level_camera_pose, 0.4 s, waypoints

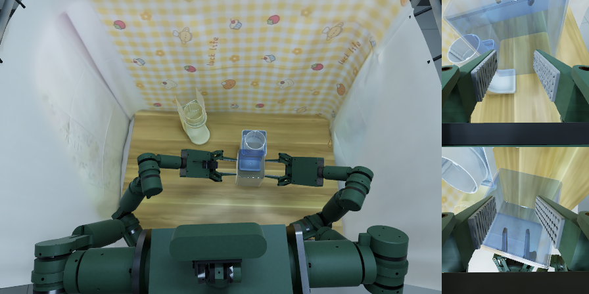R 171 1020 298, -65 71 26, -5 31 -95, 47. L 40 1025 305, 77 63 12, -4 25 -97, 45. Camera 1302, 0 94 35, 100 0 0
R543755324435571526495531405047 L510756326577563512496525403045

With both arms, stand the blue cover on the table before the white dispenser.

R542761323434571526495530405049 L510762325577562513497524403044
